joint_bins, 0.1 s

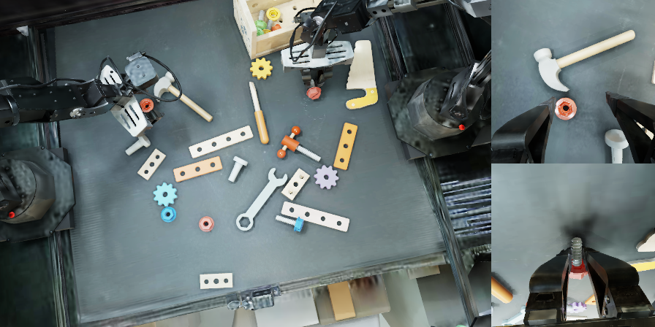R joints -36 9 38 14 51 50, 128 -215 19, -21 0 -98, -8 -100 2, 10. L joints 24 -7 52 4 13 -3, 142 159 59, 22 -47 -86, -92 -38 -3, 59. Camera -191 1 862, 19 -3 -98, -20 -98 -1

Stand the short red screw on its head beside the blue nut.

136 124 126 125 127 134 0 128 128 128 128 128 128 255
